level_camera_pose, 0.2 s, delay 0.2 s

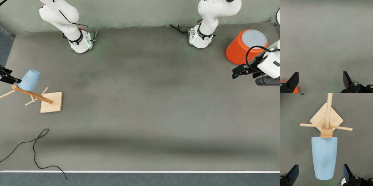R -705 658 332, 11 98 13, -77 0 64, 89. L 444 608 282, -2 100 5, -100 -2 -1, 89. Camera 1047, -5 94 33, 100 5 0
R324665333511598513423500564089 L611652321498600505400498499089

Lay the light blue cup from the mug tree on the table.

R324677335510599512423500564089
